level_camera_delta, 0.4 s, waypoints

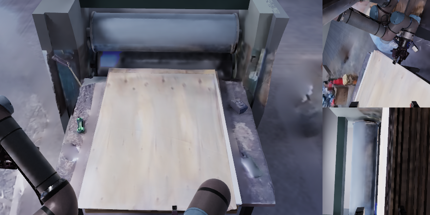R 82 1398 820, 0 -2 100, 4 100 2, 41. L -453 876 724, 80 57 19, -50 81 -31, 60. Camera 1494, 1 66 75, 100 -1 0

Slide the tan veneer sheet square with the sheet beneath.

R499500470500500500499 L500500500500500500499
